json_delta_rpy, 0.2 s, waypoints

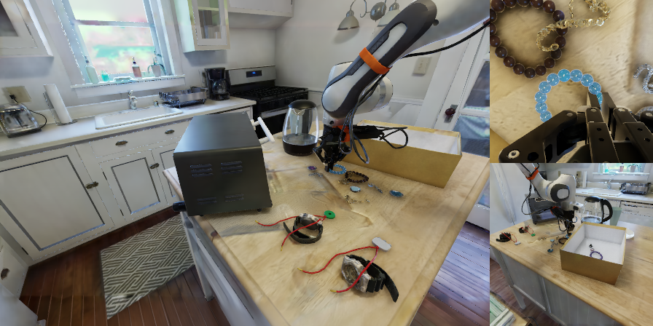R 611 -152 13, 0 0 -100, 56 83 0, 9. Camera 302 467 382, 71 -53 -47, -63 -78 -6

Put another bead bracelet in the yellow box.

{"arm": {"position": {"x": 0.0, "y": 0.0, "z": 6.0}, "rotation": {"roll": -0.2, "pitch": -0.4, "yaw": 0.1}, "grip": 0.00}}
